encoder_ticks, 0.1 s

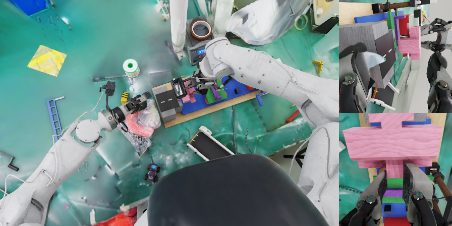R joints 4 -51 -9 -83 -16 -46 60, 454 -143 161, -3 26 -97, 100 7 -1, 20. L joints 33 -44 -8 -85 -45 -17 -20, 463 49 173, 38 -89 -27, -8 -32 94, 70. Camera 193 25 1044, 21 -5 -98, -25 -97 0
2088,1467,1940,1099,1869,1524,2729,20,2425,1551,1962,1075,1533,1859,1823,70

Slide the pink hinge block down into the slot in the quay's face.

2085,1465,1939,1103,1865,1522,2726,0,2425,1551,1962,1075,1533,1859,1823,70
